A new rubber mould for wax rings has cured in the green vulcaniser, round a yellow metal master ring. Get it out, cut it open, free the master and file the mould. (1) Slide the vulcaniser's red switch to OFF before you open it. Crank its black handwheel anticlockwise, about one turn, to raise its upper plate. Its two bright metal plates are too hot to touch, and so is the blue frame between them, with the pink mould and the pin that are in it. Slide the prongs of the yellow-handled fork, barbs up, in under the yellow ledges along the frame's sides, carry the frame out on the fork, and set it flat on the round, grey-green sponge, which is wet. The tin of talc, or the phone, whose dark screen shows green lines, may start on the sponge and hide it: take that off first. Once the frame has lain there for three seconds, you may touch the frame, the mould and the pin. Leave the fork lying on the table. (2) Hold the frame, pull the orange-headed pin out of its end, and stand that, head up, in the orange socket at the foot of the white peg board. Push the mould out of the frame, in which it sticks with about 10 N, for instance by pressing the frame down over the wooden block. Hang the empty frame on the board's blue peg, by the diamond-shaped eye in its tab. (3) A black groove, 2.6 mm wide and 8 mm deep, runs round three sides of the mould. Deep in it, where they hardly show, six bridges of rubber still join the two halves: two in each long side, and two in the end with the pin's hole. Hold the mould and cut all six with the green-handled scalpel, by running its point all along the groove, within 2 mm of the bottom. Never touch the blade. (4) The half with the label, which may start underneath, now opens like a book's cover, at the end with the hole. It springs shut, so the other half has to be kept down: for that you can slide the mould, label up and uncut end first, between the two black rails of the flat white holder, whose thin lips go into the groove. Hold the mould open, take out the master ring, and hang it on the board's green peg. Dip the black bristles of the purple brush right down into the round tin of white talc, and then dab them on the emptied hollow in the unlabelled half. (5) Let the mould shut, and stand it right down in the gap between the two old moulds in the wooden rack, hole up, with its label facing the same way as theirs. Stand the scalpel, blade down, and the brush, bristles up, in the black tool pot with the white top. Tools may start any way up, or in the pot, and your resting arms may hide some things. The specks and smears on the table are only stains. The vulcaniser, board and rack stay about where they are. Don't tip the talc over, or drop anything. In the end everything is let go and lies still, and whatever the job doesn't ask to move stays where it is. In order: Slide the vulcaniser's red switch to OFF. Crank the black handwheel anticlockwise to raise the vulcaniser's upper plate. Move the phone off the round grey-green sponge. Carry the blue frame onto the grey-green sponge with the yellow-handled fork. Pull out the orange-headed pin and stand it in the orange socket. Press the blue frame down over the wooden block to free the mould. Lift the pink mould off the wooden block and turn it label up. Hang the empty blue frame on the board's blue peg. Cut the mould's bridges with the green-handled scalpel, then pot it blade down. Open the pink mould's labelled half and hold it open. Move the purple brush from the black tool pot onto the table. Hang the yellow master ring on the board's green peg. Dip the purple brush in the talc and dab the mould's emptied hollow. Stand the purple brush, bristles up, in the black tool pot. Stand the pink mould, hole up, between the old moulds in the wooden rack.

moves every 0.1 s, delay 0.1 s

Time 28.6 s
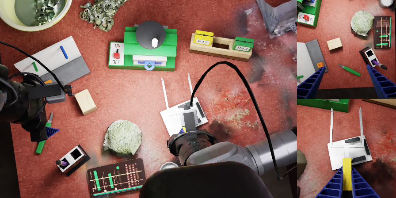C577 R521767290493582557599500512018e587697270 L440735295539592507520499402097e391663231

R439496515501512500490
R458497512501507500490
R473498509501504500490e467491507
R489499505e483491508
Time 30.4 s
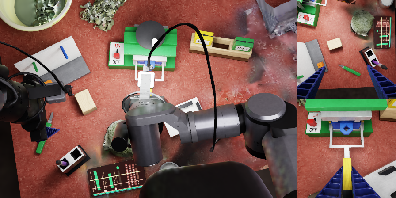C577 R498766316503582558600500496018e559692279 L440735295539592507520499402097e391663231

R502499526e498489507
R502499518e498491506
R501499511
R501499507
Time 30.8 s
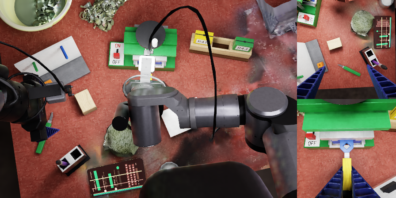C577 R498766325503582558600500495018e558689281 L440735295539592507520499402097e391663231

R500497503
R500495502
R500492501
R499489500
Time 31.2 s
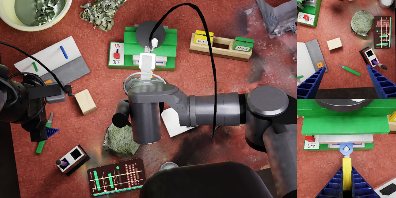C577 R499765326503582558600500495018e558688282 L440735295539592507520499402097e391663231

R499490500
R498493501
R498495496
R498496490
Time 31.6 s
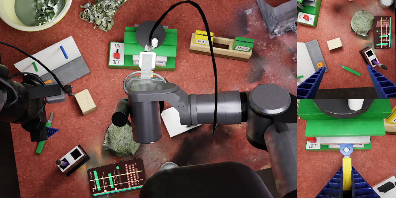C577 R499763326503582558600500495018e559687282 L440735295539592507520499402097e391663231

R497498477
R497499467
R495499460e496501499
R494499459e493500499
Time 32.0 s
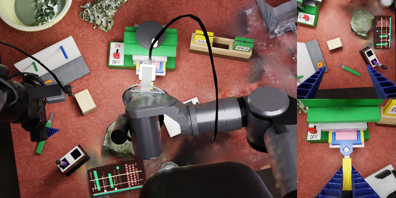C577 R499762315504582558600500494018e559689281 L440735295539592507520499402097e391663231

R495498461
R495498460
R497499471500489500490
R499499481500478500490e516485511
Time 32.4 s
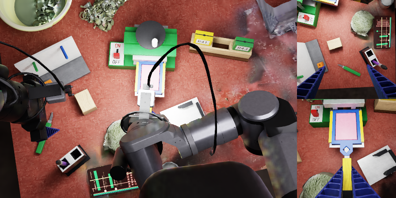C577 R498762299502582558600500497018e557689280 L440735295539592507520499402097e391663231

R503497493500474500490e527476516
R503497496500471500490
R504497496501471501490
R504497492500470501490
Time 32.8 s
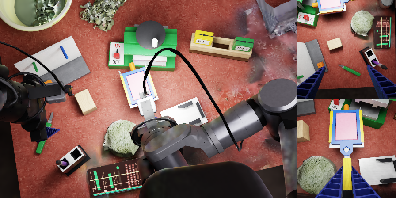C577 R499762296480582554593500536018e568682285 L440735295539592507520499402097e391663231

R504497487500470500490
R505496485501471500490
R505497480500471501490
R506497478500471501490
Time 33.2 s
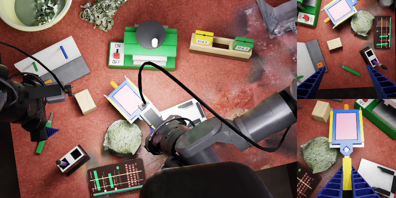C577 R501762290459582540569500572018e582673286 L440735295539592507520499402097e391663231

R506498474500472500490e527487494
R506497472500473500490e524490493
R504498477499481501490
R502498485499487501490
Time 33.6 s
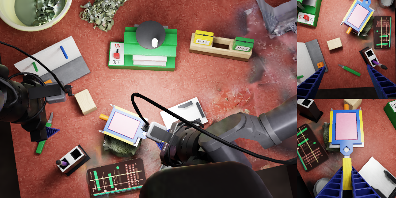C577 R504762280447582521536500593018e591667285 L440735295539592507520499402097e391663231

R500498493500494501490
R499498498e505504497
R499498498e504505497
R497497498
